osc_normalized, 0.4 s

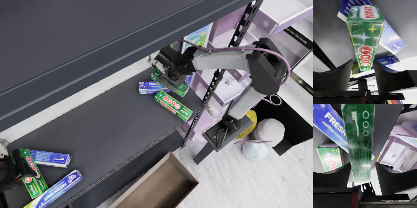R 294 -324 59, 40 -8 -91, 33 -92 22, 70. L 282 376 68, 13 -20 -97, -7 -98 19, 58. Camera -60 40 795, 38 -27 -88, -58 -81 0

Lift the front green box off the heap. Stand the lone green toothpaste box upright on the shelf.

[0.000, 0.001, 0.002, -0.001, -0.003, -0.010, 0.73, -0.004, -0.003, 0.001, -0.006, -0.003, -0.009, 1.00]
